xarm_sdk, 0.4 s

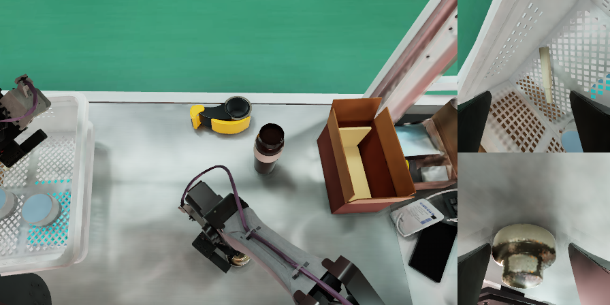R 247 -31 17, 0 0 -100, 75 -67 -1, 86. L 494 450 233, 67 0 -74, -61 -57 -55, 87. Camera 149 0 786, 43 -3 -90, -6 -100 0
right.set_servo_cartesian([246.9, -31.4, 17.5, -179.7, 0.0, 48.3])
right.set_gripper_position(841)
left.set_servo_cartesian([494.0, 450.5, 233.5, -143.6, -22.5, -62.7])
left.set_gripper_position(848)

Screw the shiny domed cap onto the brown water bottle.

right.set_servo_cartesian([244.8, -29.2, 15.6, -179.7, 0.7, 48.8])
right.set_gripper_position(437)
left.set_servo_cartesian([566.7, 318.7, 296.3, -126.9, -50.3, -82.5])
